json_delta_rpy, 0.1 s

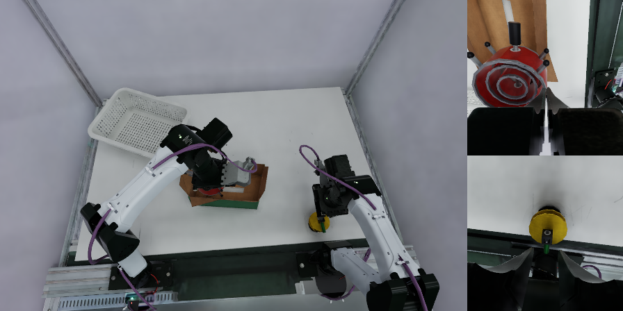R 142 -299 109, 17 1 -99, 6 -100 0, 39. L 208 66 228, -9 -30 -95, -99 14 5, 5. Camera -85 13 959, 48 -3 -88, -6 -100 0

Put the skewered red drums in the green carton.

{"left": {"position": {"x": 0.8, "y": -2.7, "z": -3.3}, "rotation": {"roll": 0.3, "pitch": 0.1, "yaw": -0.3}, "grip": 0.00}}
